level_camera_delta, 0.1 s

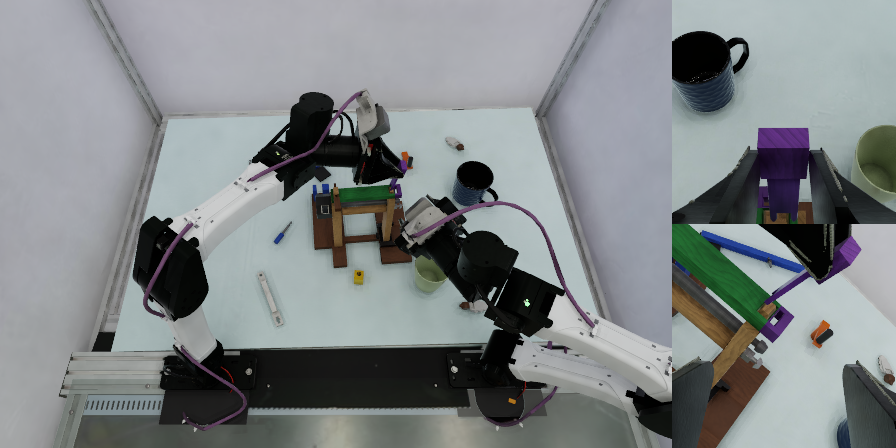R 126 667 410, -50 8 86, 73 -49 47, 59. L 100 659 506, 98 18 6, 6 0 -100, 21. Camera 961, -2 87 50, 100 3 0

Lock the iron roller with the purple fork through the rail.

R500500500500500500501 L501503501500500500479
